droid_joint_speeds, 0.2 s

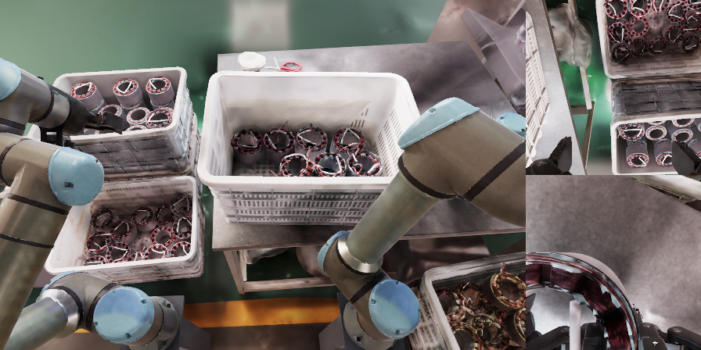R joints 35 -73 113 -131 -90 -82, 406 -666 59, -1 0 -100, -46 89 0, 22. L joints 72 -126 111 -103 -83 -14, 374 362 430, 47 -1 -88, 3 100 0, 88. Camera -124 -23 982, 54 1 -84, -2 -100 -2

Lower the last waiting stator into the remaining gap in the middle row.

[0.00, -0.15, -0.10, 0.25, 0.00, -0.02, 1.00, 0.00, 0.00, 0.00, 0.00, 0.00, 0.00, 0.00]
